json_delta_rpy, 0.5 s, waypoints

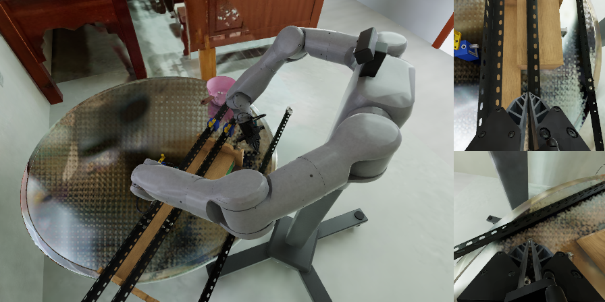R 307 -82 21, -53 30 -79, 49 87 0, 4. L 461 317 107, 0 -31 -95, -100 1 0, 2. Camera 120 640 940, 26 -56 -78, -91 -42 0

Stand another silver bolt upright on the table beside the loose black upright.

{"right": {"position": {"x": -0.4, "y": -1.7, "z": -4.8}, "rotation": {"roll": 0.0, "pitch": 0.1, "yaw": -0.3}, "grip": 0.29}, "left": {"position": {"x": -0.1, "y": 0.1, "z": 0.0}, "grip": 0.00}}
